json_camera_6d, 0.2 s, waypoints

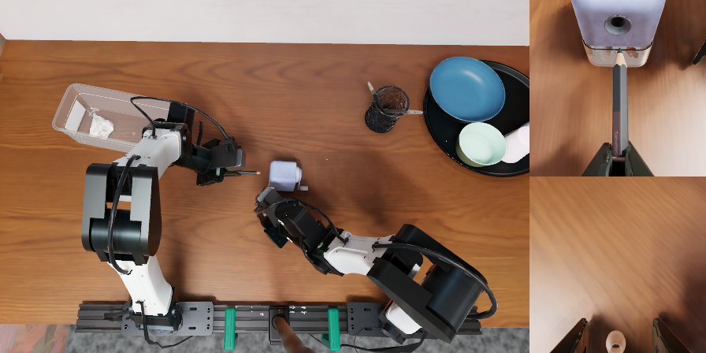R 4 92 901, -54 -22 81, 66 -71 25, 33. L -71 -9 893, 71 27 66, -4 94 -34, 6. Camera 895, 1 -33 -94
{"right": {"position": [0.004, 0.092, 0.901], "rotation": [-0.525, -0.669, -0.527, 0.658, -0.711, 0.248], "gripper": 0.033}, "left": {"position": [-0.071, -0.009, 0.893], "rotation": [0.707, -0.220, -0.672, -0.035, 0.938, -0.344], "gripper": 0.006}}

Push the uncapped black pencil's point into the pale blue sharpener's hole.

{"right": {"position": [0.002, 0.083, 0.876], "rotation": [-0.485, -0.671, -0.562, 0.662, -0.701, 0.265], "gripper": 0.034}, "left": {"position": [-0.071, -0.009, 0.893], "rotation": [0.707, -0.219, -0.672, -0.035, 0.939, -0.343], "gripper": 0.000}}
